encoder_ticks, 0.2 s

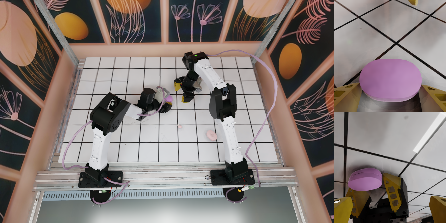R joints 19 143 135 -85 -26 88, 420 -79 82, -19 39 -90, -93 -36 4, 78. L joints -31 126 59 35 15 9, 430 -1 14, 57 -64 -51, -75 -66 0, 58. Camera -164 1 953, 48 -1 -88, -2 -100 0
2264,3673,3585,1086,1756,3047,78,1692,3479,2724,2442,2221,2153,58

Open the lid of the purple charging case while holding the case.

2279,3689,3585,1132,1731,3082,78,1708,3468,2752,2396,2334,2216,51
